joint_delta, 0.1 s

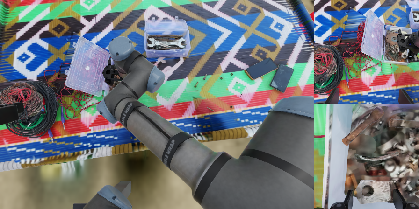R joints -42 -132 -77 -61 90 -44, 579 152 29, -1 0 -100, 100 5 -1, 61. L joints -44 -53 -110 -85 71 42, 372 373 423, 48 2 -88, 0 -100 -2, 88. Camera 277 49 743, 29 -1 -96, -1 -100 1

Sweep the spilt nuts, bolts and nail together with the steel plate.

R500497498505500500499
